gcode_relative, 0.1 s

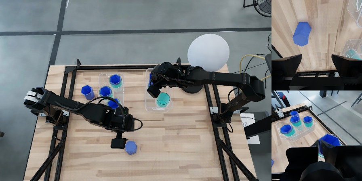R 151 -66 233, 42 57 -71, 83 -56 4, 4. L -97 66 176, -3 -42 -91, 100 -10 1, 76. Camera -285 20 1018, 43 0 -90, -1 -100 -1

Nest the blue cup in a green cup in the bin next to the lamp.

T1 G91 G1 X11.6 Y-7.2 Z-0.2 A-0.2 B-0.1 C-3.3 S0.0
T2 G91 G1 X-9.2 Y-0.8 Z-6.5 A0.9 B0.1 C-1.4 S75.5
